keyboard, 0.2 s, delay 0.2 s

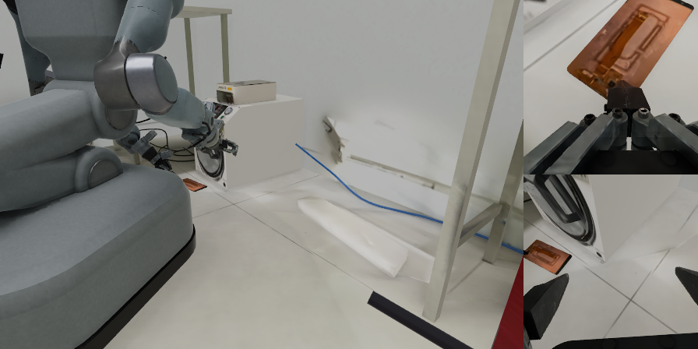R -144 382 1157, 15 61 78, 98 0 -19, 101. L -380 588 1400, 68 73 -5, -9 1 -100, 0. Camera 599, 0 37 93, 100 0 0

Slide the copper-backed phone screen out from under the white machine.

L> a5 r1 s3
